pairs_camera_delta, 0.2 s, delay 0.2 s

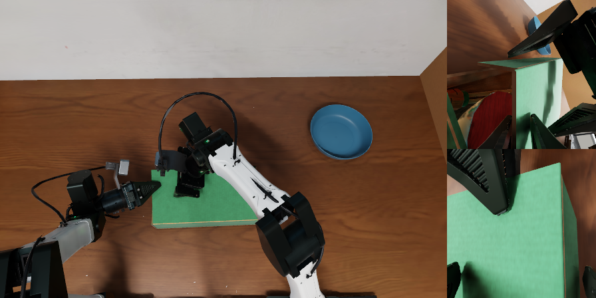R -126 86 822, -56 44 70, -3 -86 51, 90. L -187 101 811, 87 -30 39, 40 -5 -92, 13. Camera 896, 1 -41 -91

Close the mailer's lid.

R: position x=+1 y=+23 z=-3 rotation rx=-1.4 ry=+1.8 rz=-1.3 | L: position x=+1 y=-2 z=-3 rotation rx=+1.6 ry=-0.1 rz=+0.3 grip=-4
